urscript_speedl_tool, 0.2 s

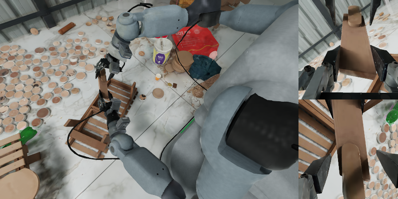R -166 630 439, -44 85 -29, -81 -51 -27, 66. L -154 654 375, -40 7 91, 80 51 31, 42. Camera 933, 11 88 46, 99 -13 0

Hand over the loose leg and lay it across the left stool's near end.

speedl(in_tool([0.003, -0.005, -0.078, 0.03, 0.01, 0.04]), a=5) # right
rq_move(86) # right
speedl(in_tool([-0.001, -0.002, -0.009, 0.07, -0.02, -0.04]), a=5) # left
rq_move(185) # left
